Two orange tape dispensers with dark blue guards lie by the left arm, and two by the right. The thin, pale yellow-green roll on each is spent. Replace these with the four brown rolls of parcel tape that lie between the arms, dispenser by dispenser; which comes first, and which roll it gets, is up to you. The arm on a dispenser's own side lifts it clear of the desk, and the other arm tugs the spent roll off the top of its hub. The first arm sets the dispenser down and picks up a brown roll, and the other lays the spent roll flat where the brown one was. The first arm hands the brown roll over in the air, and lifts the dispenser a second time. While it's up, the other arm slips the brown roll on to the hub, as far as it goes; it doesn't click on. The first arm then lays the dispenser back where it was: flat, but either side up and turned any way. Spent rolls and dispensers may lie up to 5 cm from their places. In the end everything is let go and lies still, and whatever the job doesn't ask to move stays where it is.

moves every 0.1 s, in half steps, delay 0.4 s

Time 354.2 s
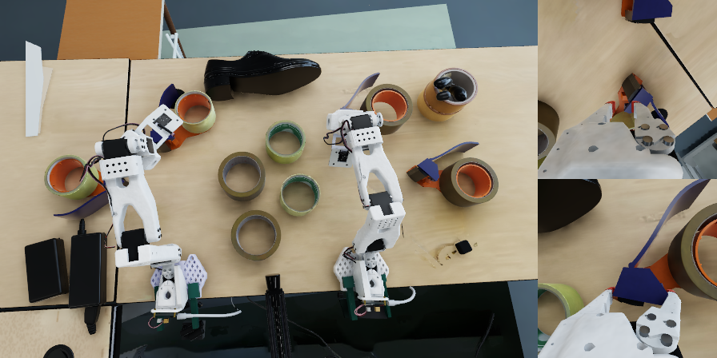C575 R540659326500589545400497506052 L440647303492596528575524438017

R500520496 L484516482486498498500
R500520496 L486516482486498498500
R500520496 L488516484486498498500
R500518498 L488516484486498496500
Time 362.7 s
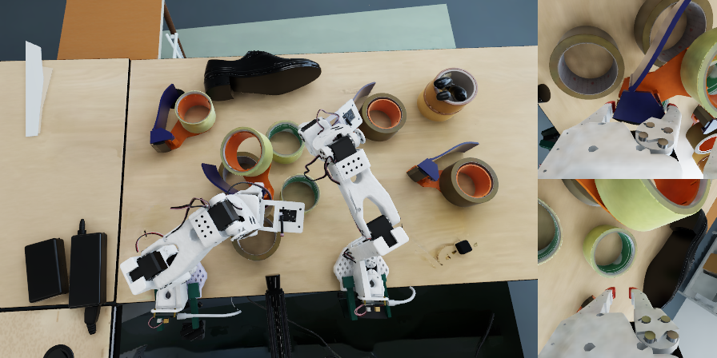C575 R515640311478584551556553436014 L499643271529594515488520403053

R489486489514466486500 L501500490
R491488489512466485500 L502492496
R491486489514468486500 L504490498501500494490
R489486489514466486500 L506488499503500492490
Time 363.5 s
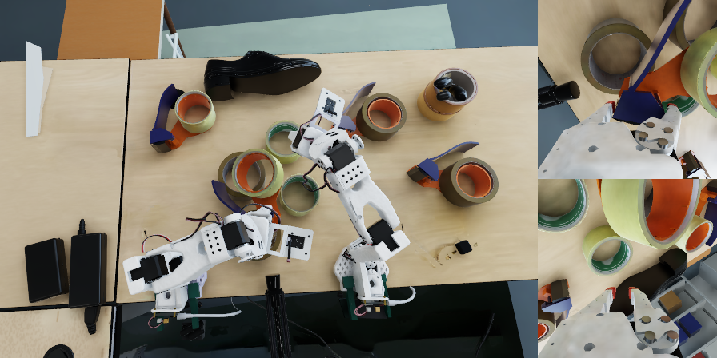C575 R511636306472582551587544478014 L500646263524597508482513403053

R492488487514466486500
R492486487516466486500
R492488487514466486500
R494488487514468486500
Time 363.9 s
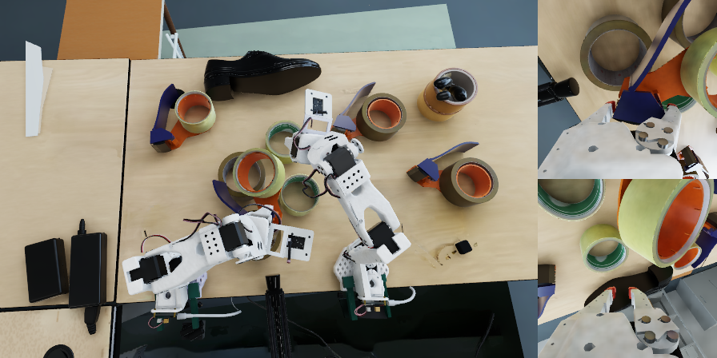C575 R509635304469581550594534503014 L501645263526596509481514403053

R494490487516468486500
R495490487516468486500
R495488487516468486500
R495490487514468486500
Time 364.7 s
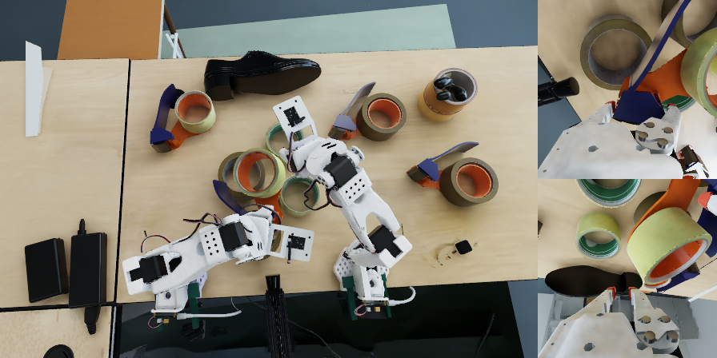C575 R507632298463579549584506554014 L501645263527596509481514403053

R497492488516468486500
R499492492511480493500
R499494490511480493500
R497494488514472488500
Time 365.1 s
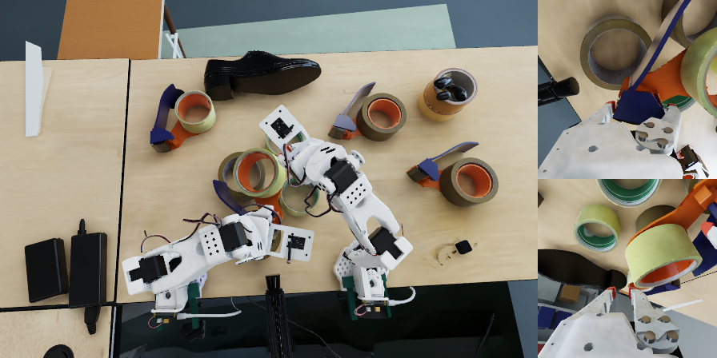C575 R506631296461579547571493570014 L501645263527596509481514403053

R497492488516468486500
R497494488514468484500
R499496492509480491500
R498496498504494498500
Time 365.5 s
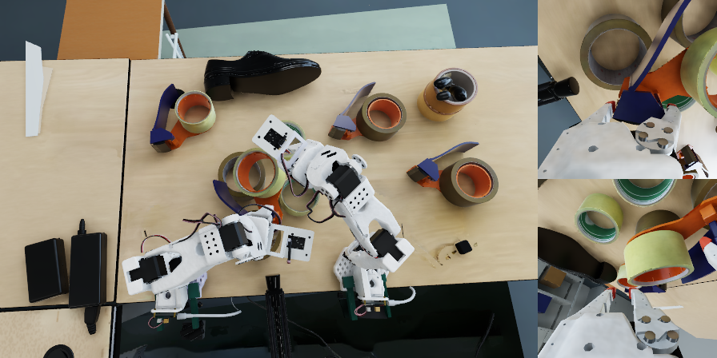C575 R505629294458577547556482580014 L501645263527596509481514403053

hold
hold
hold
R480508516500500502500
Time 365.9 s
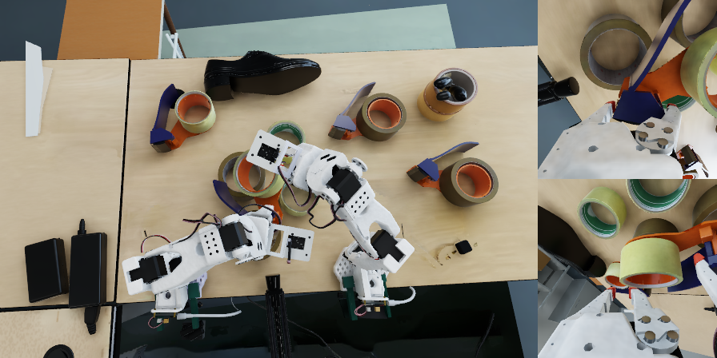C575 R505629291457578545540472587014 L501645263527596509481514403053

R462514528498502502500
R460518529496504502500
R471512521
R482516518496502498500
R488518515497502496500
R495516509497502496500
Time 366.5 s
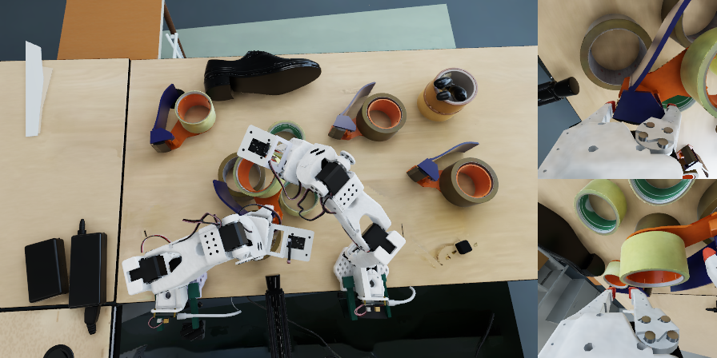C575 R500631295457579544540473587014 L501645263527596509481514403053

R501512506497502496500
R505512507497502496500
R507514507497502494500
R505510507
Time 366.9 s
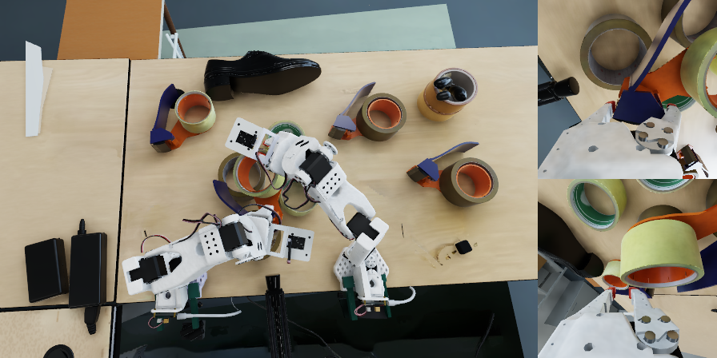C575 R497633298457580543540474588014 L501645263527596509481514403053

R505508505
R507510505
R509510507
R507504507
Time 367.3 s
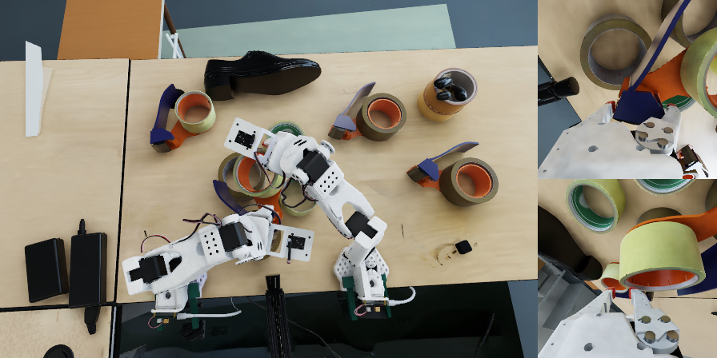C575 R497634298459581542540475588014 L501645263527596509481514403053

R505502505
R503500504
R503496504
R503496506
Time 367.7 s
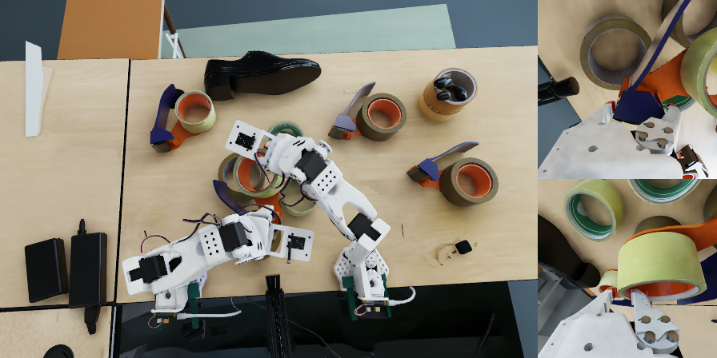C575 R498638298461583540539475589014 L501645263527596509481514403053

R503498506
R503498504
R502498504
R502498504
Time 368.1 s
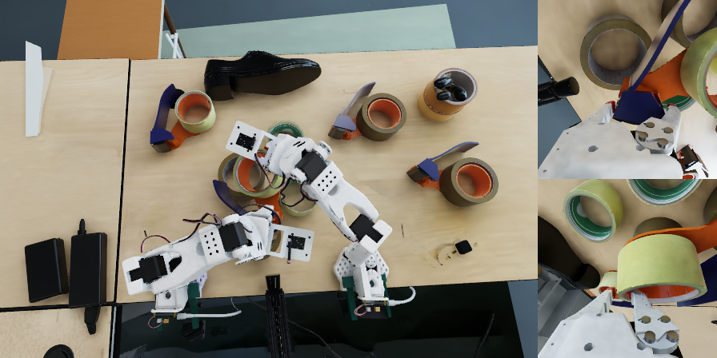C575 R498638298462583540539475589014 L501645263527596509481514403053

hold
hold
R504504502
R504506502
R502502502
R502502502
hold
R504502502
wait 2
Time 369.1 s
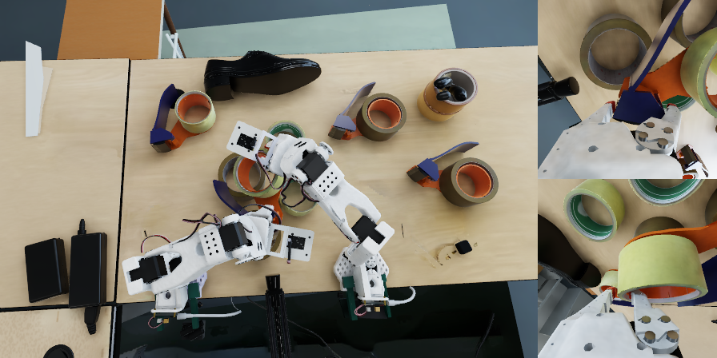C575 R498638298461582541539475588014 L501645263527596509481514403053

R498502496500498500486
R495504491500498500486
R497502496500498500491
R498500498500500500491
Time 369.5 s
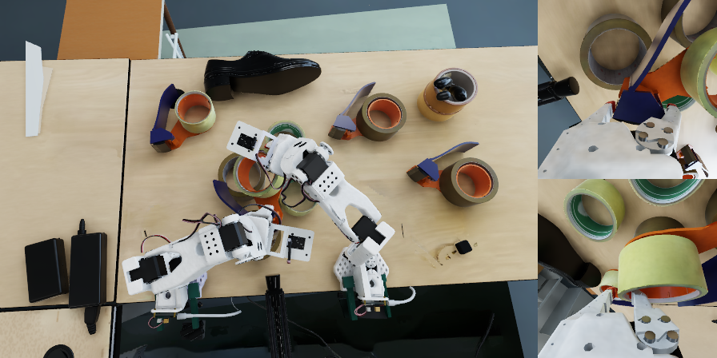C575 R498638298461582541539475588015 L501645263527596509481514403053

R496500498500500500491
R496500498
hold
hold
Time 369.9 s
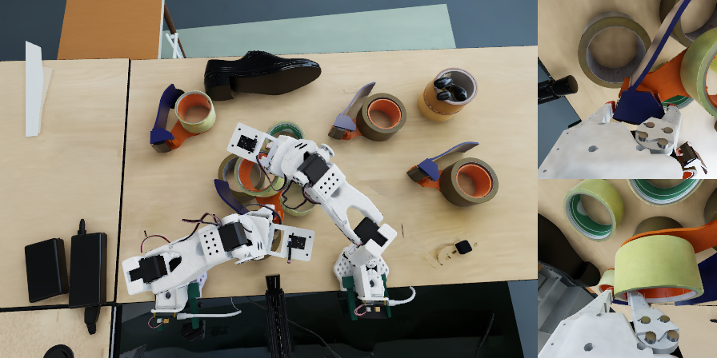C575 R498638298460582541539474588011 L501644263528595510481515403053

hold
R502496504500502500514
R505492511500504498500
R500486504498502500500
R487478490500498504493
R487484488500496504491
R493496491500496502493
R498506496498498498500
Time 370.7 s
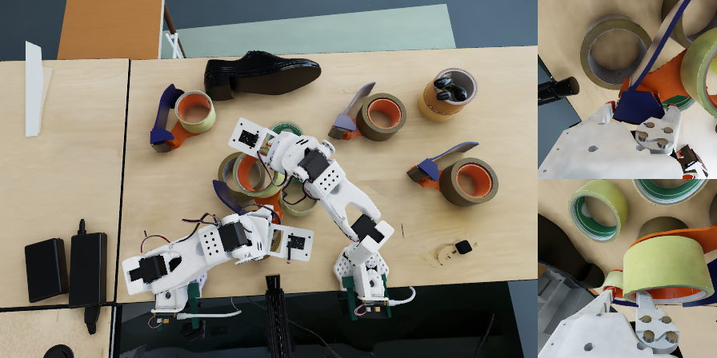C575 R499637300462582542541474587023 L501645263527596509482514403053

R502510498
R500508498
R502510496
R504514497498498498500
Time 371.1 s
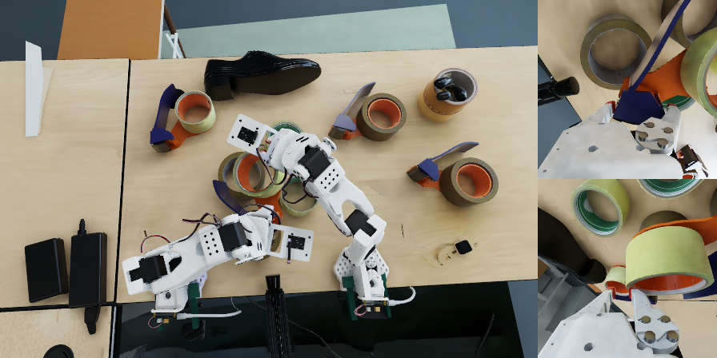C575 R498635300460581543542474587014 L501645263527596509482514403053

R502512496
R502512496
R502514498
R502514496
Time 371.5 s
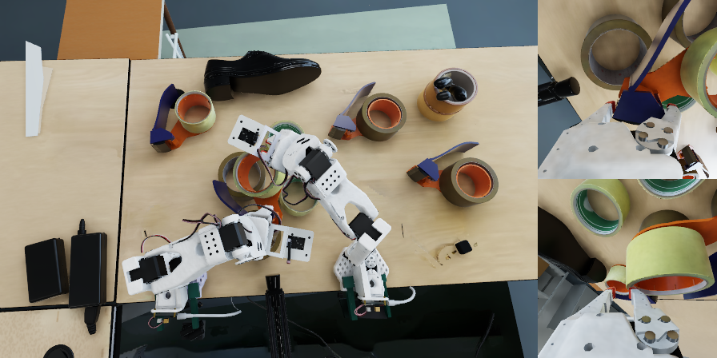C575 R498635300459580544542474587014 L501645263526596509481514403053

R502512496
R502510496
R502510496
R502510496
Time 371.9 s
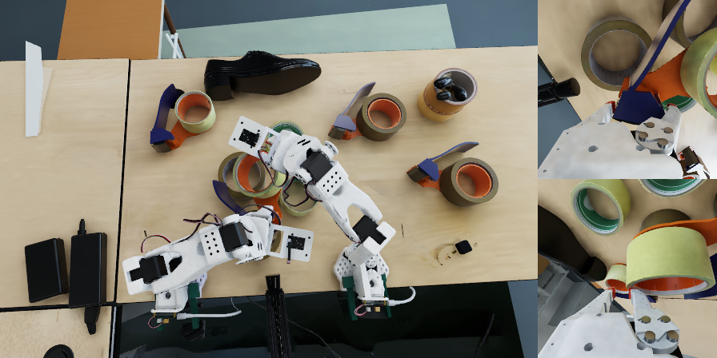C575 R498635300458579545542473587014 L500645263526596509481514403053

R502510496
R502510498
R502508498
R502506498
R500506498
R500504498
hold
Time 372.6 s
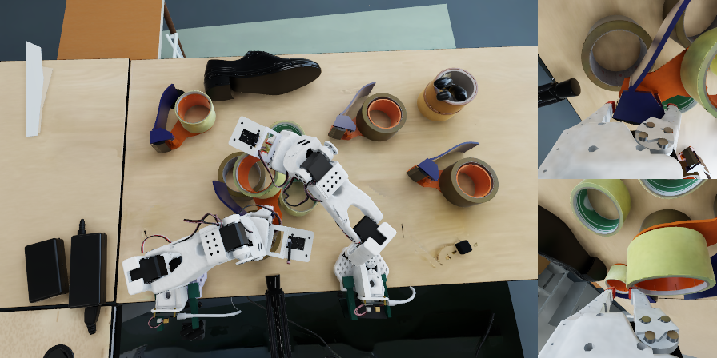C575 R498636300458579545542473587014 L500645263526596509481514403053

hold
R497504496498498500486
R495504491498496500486
R497502494498498500493
R496496498
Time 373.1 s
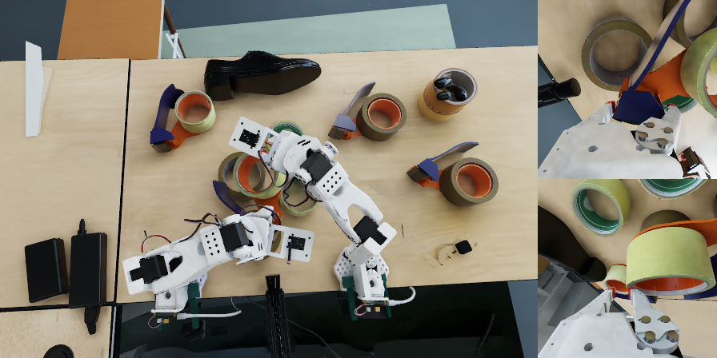C575 R498636300459579545542473587014 L501645263526596508481514403053

R496496498
R496494498
R496496498
R496496498
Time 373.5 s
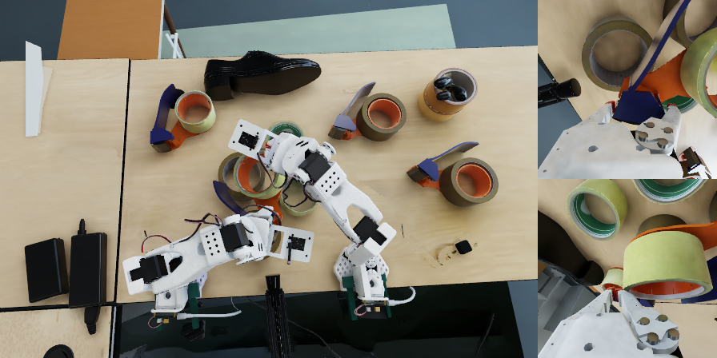C575 R498637299460581543541474588000 L500645263525596508481513403053

R496496498
R498496500
R498496500
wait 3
R498496500500500500514
R496494500498498500513
R492486497500500502512
R491482495
R492484497
R496490502
R500498502 L500504500
R503504506
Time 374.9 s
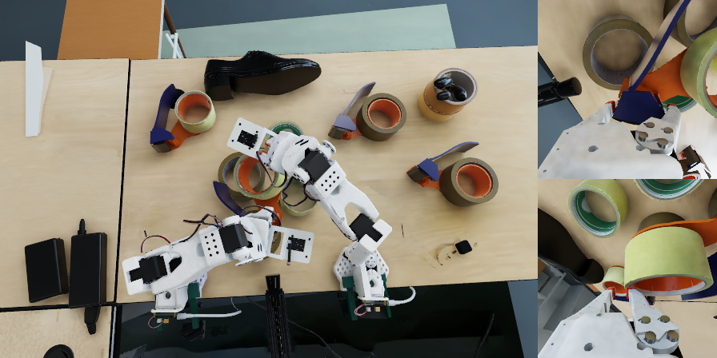C575 R498636298460582542540474588012 L501645262526596508481514403053

R503500504504500500500
R503504504
R505508505
R504506502
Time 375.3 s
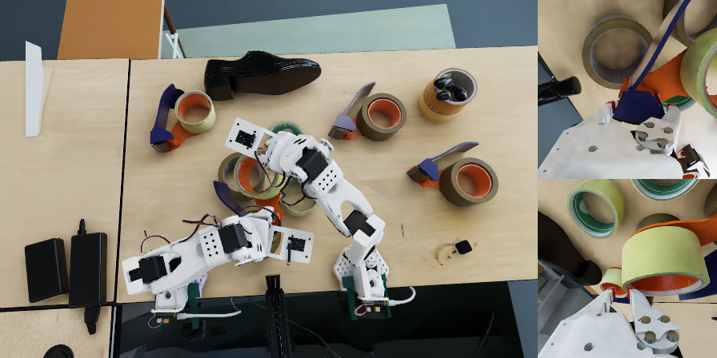C575 R498636298461582541540475588013 L501645262527596509481514403053

R503506504
R503506504
R503506504
R503504504
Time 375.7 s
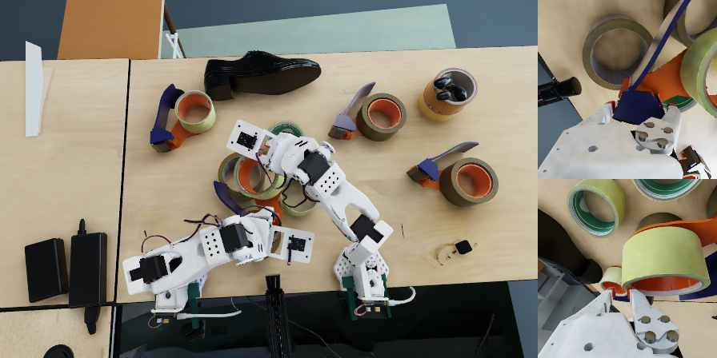C575 R498636298459581542540474588013 L501645263526596508481514403053

R503504504
R503504504
R503502504
R504502502
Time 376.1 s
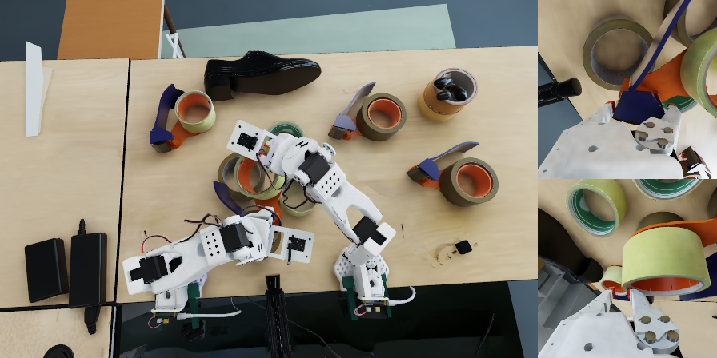C575 R498636298459580543540474588013 L501645263526596508481513403053

R504502502
hold
hold
hold
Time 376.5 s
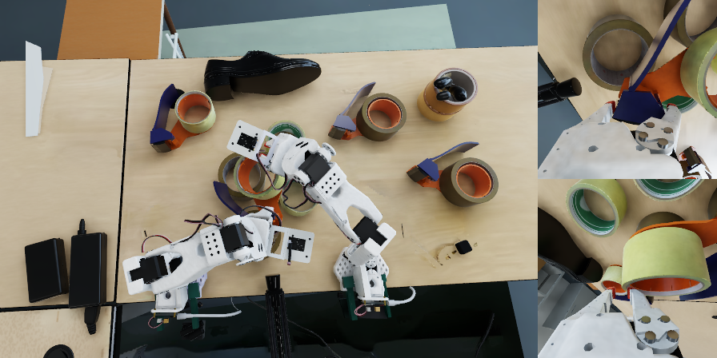C575 R498636298459580543539473588013 L501645263526596508481513403053

R498502498498500500487
R495504493498498500487
R497502496498500500493
hold
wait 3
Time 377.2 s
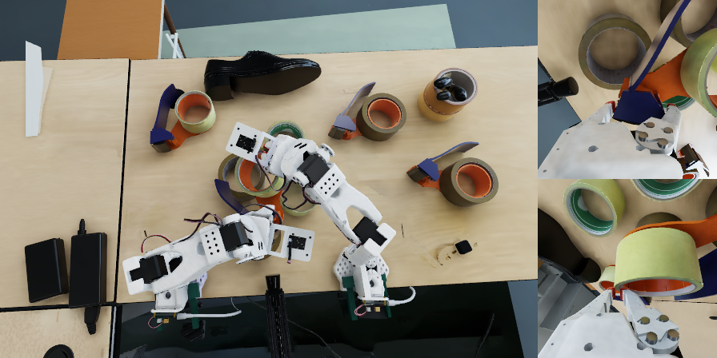C575 R497637298459581542538474588005 L501645263527596509481515403053

hold
R497482494505500507496 L498510498499502506490
R495468489508498513496 L498518496497506510490
R493466489508500513496 L499520494497506510490
R497466490506500513496 L499522494497508512490
R499462490508502515496 L497524494496510514490
R497466492508500515500 L498518496499506510490
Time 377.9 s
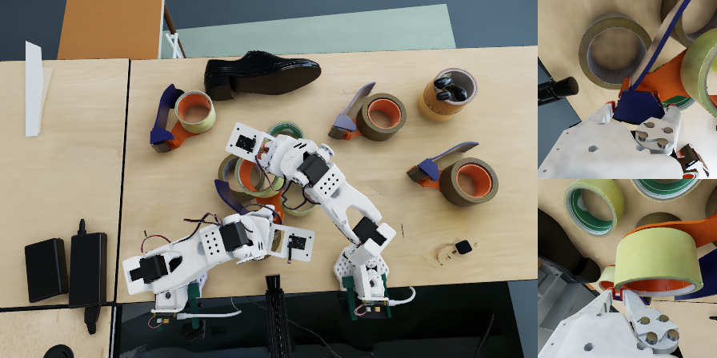C575 R497637298459581542539474588005 L501645263527596509481515403053

R497470492508500513500 L497520496497506510490
R500500500500500500500 L500500500500500500490
R500500500500500500500 L500500500500500500490
R498490498
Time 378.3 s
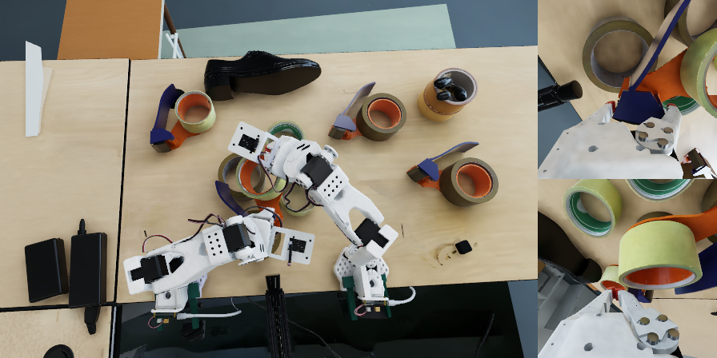C575 R498635297458580543542475588000 L501647262524597507478513403053

R497484496505498507500 L500504500
R495484495505498507500 L500506500
R495484495505498507500 L502506500
R495486495505496505500 L500506500
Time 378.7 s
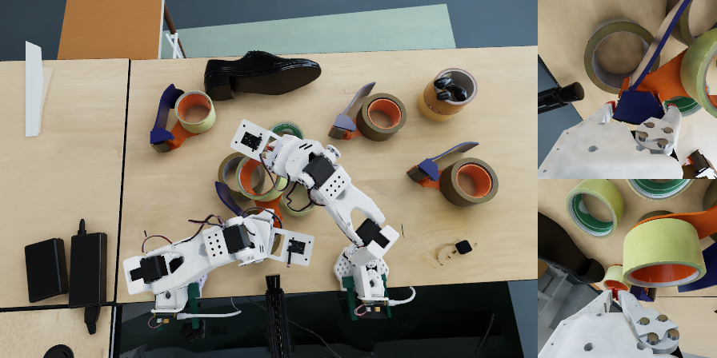C575 R499635297458580543544476587000 L500647262523597507477513403053

R495476495505496507514 L500506500
R494472497505498505513 L500504500
R505460489509496507512 L505490509503496492490
R517452478515494510500 L510474517506492481490
R521462478513494508500 L508478515506496485490
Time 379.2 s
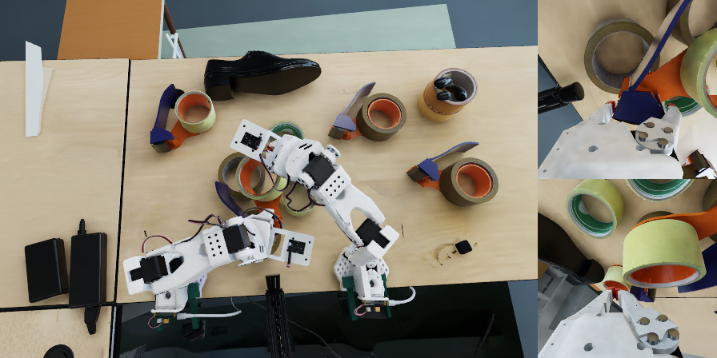C575 R499634297458580543544476587001 L500647262524597507477513403053

R518480482508496503500 L505488507503500494490
R514494486 L499500506
R512492487506496503500 L499502506
R509492489506496503500 L498502504500502502490
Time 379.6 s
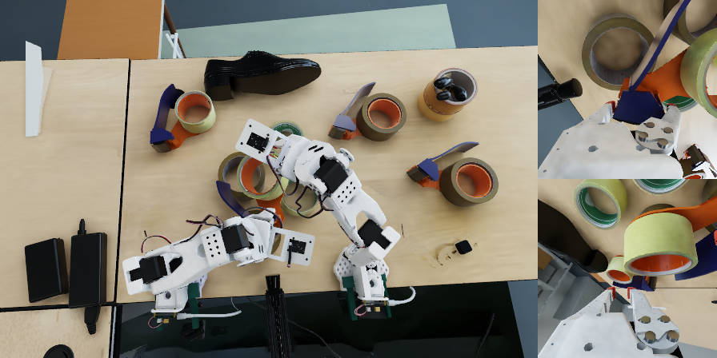C575 R501627295454576547544473586013 L501645262528596509478515404053

R509490491506498503500 L498502504
R509490491 L498504504500500504490
R507490493 L498504504
R503492494 L498502504
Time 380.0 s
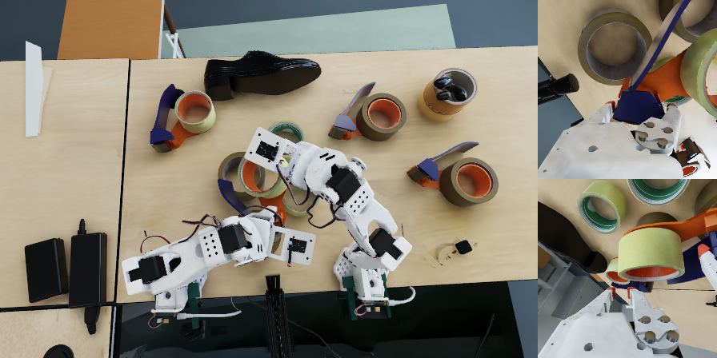C575 R504627292455576546542472586013 L502644263530595510478517404053

R500492498
R500492498
R498492500
R498494500
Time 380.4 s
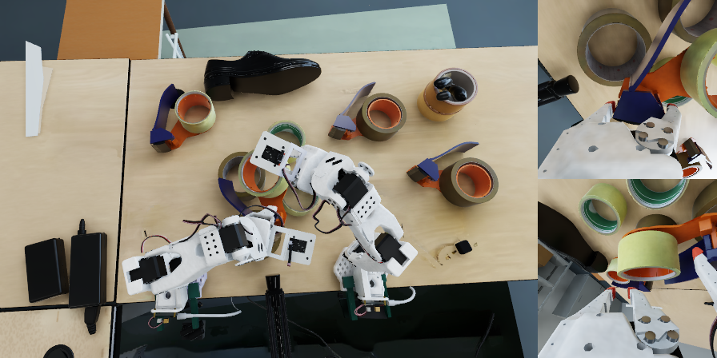C575 R506627290455576547542471586013 L502644263529595510478517404053

R498492500
R500494498
hold
hold
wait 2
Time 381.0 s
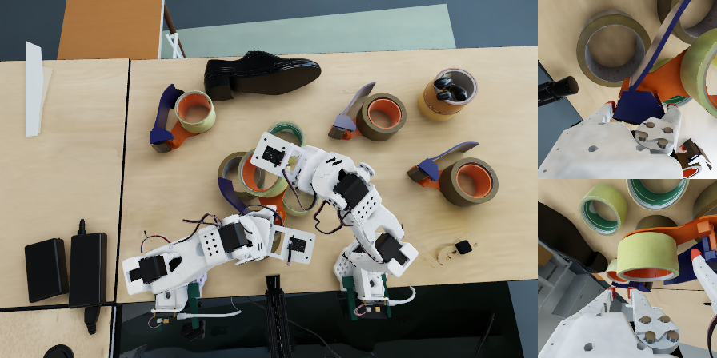C575 R506626290455576547542471586013 L502644263529595510478517404053

R482514518497500496500
R468522534495502495500
R463528536493502493500
R475518525
R486520516495502495500
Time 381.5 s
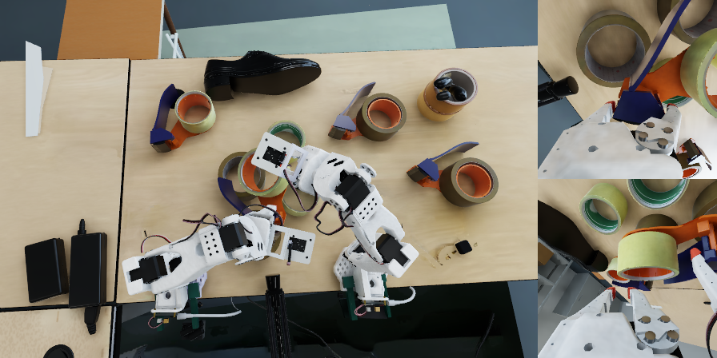C575 R506626290454575547542471586013 L502644263529595510478517404053

R490524513493502493500
R492522513495502493500
R499520508495500493500
R503516504497500494500
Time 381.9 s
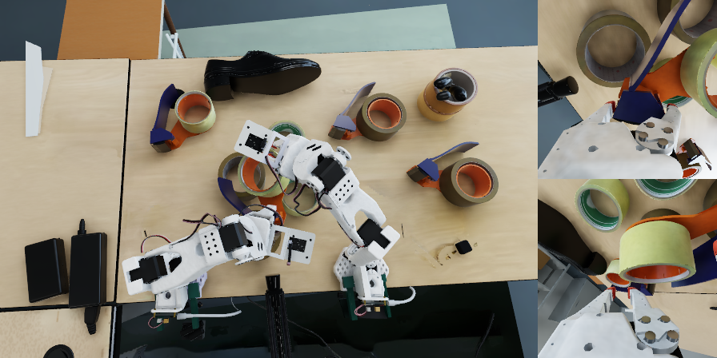C575 R500630296457578545541472587013 L502644263529595510478517404053

R505516505495500491500
R503512504497500494500
R504514502
R506510501
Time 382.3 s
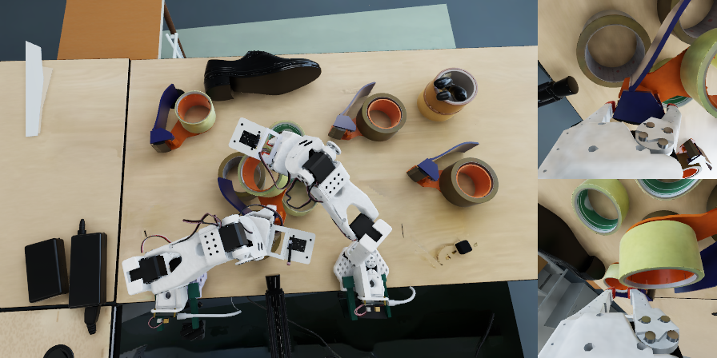C575 R499634298460581543539473588013 L502644263529595510478516404053

R508510503500502500500
R506510503
R504508502
R503506504
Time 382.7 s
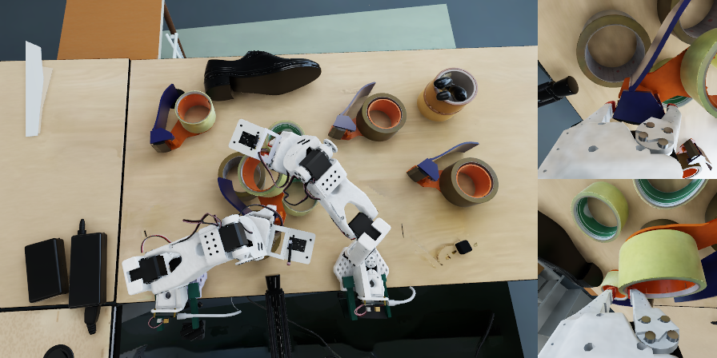C575 R500636298462583541538474589013 L502645263529595510478516404053

R504504502
R504502502
R502504502
R502504502
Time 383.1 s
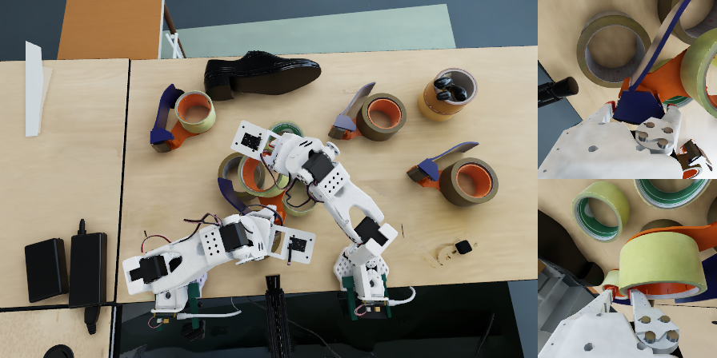C575 R500636298461582542538472588013 L502645263529595509477516404053

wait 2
R498502498500500500487
R497504494498498500487
R498502496500498500493
R500500498500500500495
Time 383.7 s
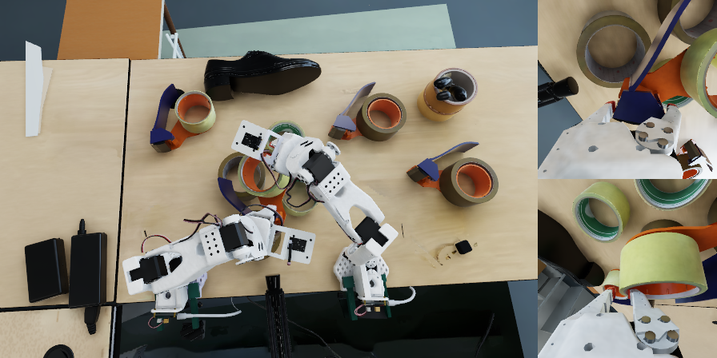C575 R500636298461582543539472588013 L502645263529595509477516404053

R500500498500500500495
R500500500500500500495
hold
hold
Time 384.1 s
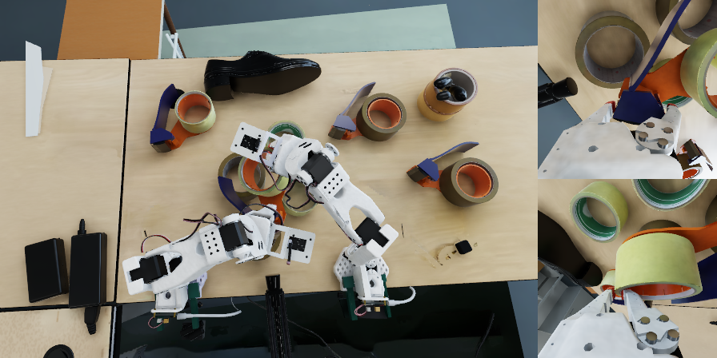C575 R500637298461582542538473589006 L502645264529595510477517404053

R498486496503502506495 L502508496499506506490
R495472491505502511495 L503516492499510508490
R497478494505500509495 L501516494499508508490
R499478492505502509495 L497520496499506512490
R501470490506504513495 L497522494498510514490
R501466492506502513495 L497524494498510514490
R501466492508502513495 L497524494496508514490
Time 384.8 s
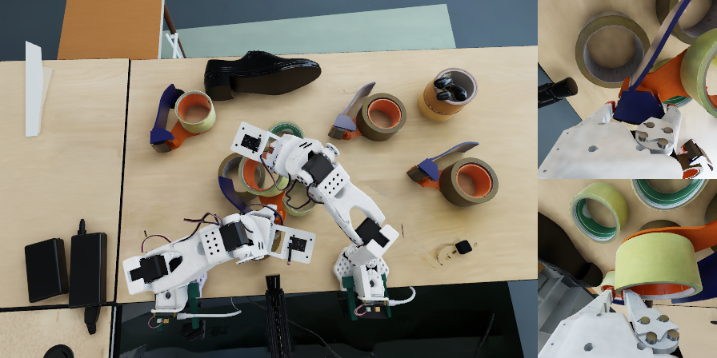C575 R500637298461582542539473588006 L502645263529595510476517404053

R497468492506504515495 L495528493496506516490
R495470491504506517495 L491530493494504517490
R493468489502512520495 L491532495494504519490
R493466489499514522495 L491530495494504519490
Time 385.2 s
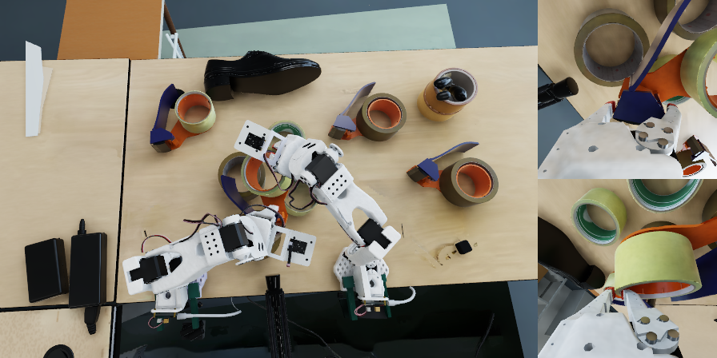C575 R502636297462583542543475587006 L502644263530595510473518405053

R493464489499514522495 L489530495494504519490
R491460491501514524495 L488532497494502519490
R489460493507506523495 L491532495494502519490
R487460492512500520495 L491532495493502521490
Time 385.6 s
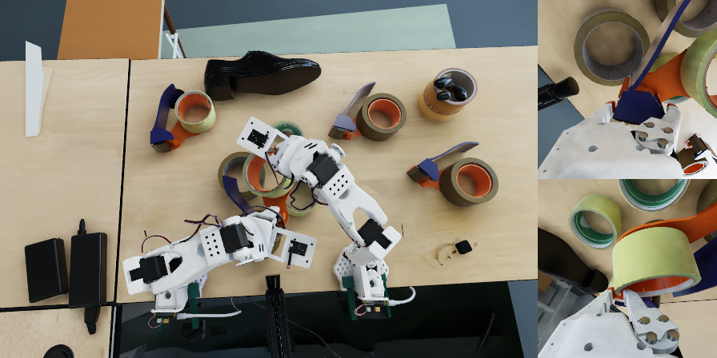C575 R502636296463583541551481584006 L503645263530595509472518406053

R489462493512498518495 L488532497493502521490
R489462493512496516495 L488532497494500519490
R489464493512496516495 L488532497494502519490
R491466493512496516495 L488532497493502521490
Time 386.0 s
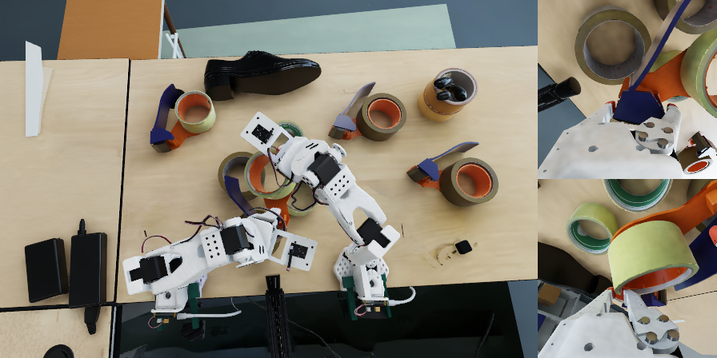C575 R502635296464584540560488579006 L503644262530595509470519406053

R491468493512498516495 L490528497494500517490
R491468495512498516495 L492520497496500514490
R494472497511498511495 L494514497497500510490
R503500504 L506486503503500490490
